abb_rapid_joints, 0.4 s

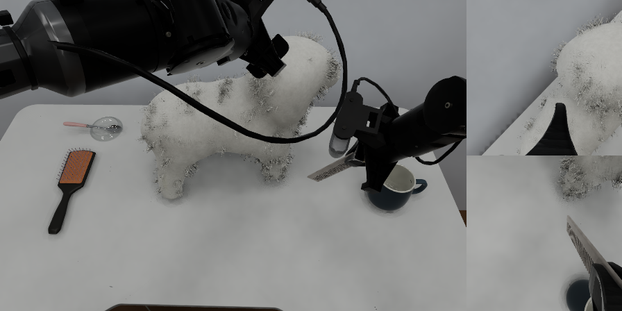R joints 14 90 -50 16 28 -72, 346 -186 257, 36 25 -90, 91 -33 27, 3. L joints -51 97 -85 44 37 -22, 414 -12 447, 74 -28 -62, -60 -69 -40, 70. Camera -2 4 708, 62 2 -79, 2 -100 -1
T_ROB_R: MoveAbsJ [14.2,90.2,-49.6,15.5,27.9,-71.6], vmax, fine, tool0;
T_ROB_R: g_MoveTo 3.5;
T_ROB_L: MoveAbsJ [-50.7,96.7,-85.3,44.0,36.6,-21.9], vmax, fine, tool0;
T_ROB_L: g_MoveTo 70.0;

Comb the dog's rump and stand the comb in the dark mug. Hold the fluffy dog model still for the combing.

T_ROB_R: MoveAbsJ [-2.6,96.2,-63.2,0.8,43.1,-67.1], vmax, fine, tool0;
T_ROB_R: g_MoveTo 0.0;
T_ROB_L: MoveAbsJ [-51.1,95.9,-85.4,45.1,36.0,-22.5], vmax, fine, tool0;
T_ROB_L: g_MoveTo 70.4;
